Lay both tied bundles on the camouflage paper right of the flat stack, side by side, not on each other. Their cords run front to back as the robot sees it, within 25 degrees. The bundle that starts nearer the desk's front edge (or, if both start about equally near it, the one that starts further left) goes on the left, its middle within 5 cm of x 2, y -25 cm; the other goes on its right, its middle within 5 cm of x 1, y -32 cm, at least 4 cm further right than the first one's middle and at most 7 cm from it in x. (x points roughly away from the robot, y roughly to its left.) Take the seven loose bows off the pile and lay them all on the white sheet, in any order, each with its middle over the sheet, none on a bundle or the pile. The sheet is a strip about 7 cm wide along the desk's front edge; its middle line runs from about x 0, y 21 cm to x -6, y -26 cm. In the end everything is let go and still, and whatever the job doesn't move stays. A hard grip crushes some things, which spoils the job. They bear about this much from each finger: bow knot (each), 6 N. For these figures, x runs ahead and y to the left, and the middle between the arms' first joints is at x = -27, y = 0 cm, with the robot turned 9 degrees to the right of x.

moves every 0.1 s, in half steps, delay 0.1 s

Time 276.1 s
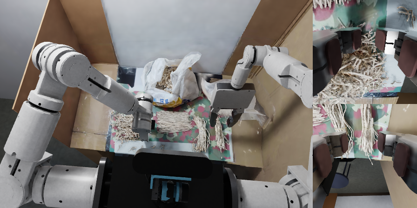C568 R581785340503597476600496493070e589620308 L489813336500600500488500401035e446635329

hold
hold
hold
hold
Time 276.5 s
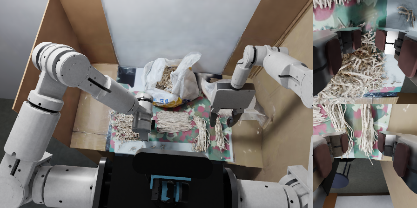C568 R581785340503597476600496493069e589620308 L489813336500600500488500401035e446635329

hold
hold
hold
hold
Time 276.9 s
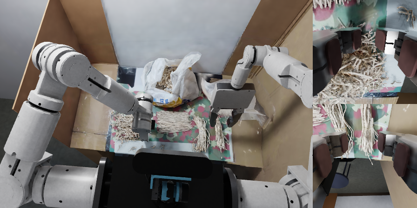C568 R581785340503597476600496493070e589620308 L489813336500600500488500401035e446635329

hold
hold
hold
hold
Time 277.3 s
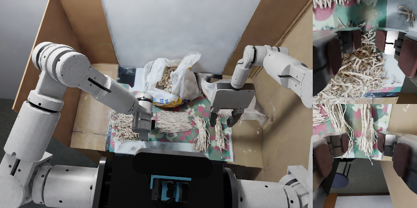C568 R581785340503597476600496493070e589620308 L489813336500600500488500401035e446635329

hold
hold
hold
hold
